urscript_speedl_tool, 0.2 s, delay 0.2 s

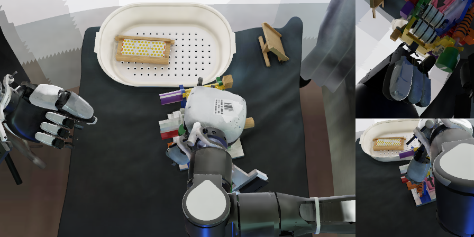R 0 673 241, -47 86 20, -33 5 -94, 43, tips 13 108 82, 16 39 87, 20 76 14, 36 76 4, 53 77 -6. L -168 654 263, 93 1 36, 2 100 -8, 19, tips 43 -93 60, 38 -47 63, 22 -65 6, 36 -66 -10, 51 -64 -22. Camera 843, -2 93 37, 100 2 0

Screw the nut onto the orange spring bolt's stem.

speedl(in_tool([0.002, 0.002, 0.003, -0.68, -0.03, -1.15]), a=5) # right
rq_move(118) # right
set_thumb([0.000, 0.000, 0.000]) # right
set_index([0.000, 0.000, 0.000]) # right
set_middle([0.000, 0.000, 0.000]) # right
set_ring([0.000, 0.000, 0.000]) # right
set_little([0.000, 0.000, 0.000]) # right
speedl(in_tool([0.000, 0.000, 0.000, 0.00, 0.00, 0.00]), a=5) # left
rq_move(206) # left
set_thumb([0.000, 0.000, 0.000]) # left
set_index([0.000, 0.000, 0.000]) # left
set_middle([0.000, 0.000, 0.000]) # left
set_ring([0.000, 0.000, 0.000]) # left
set_little([0.000, 0.000, 0.000]) # left
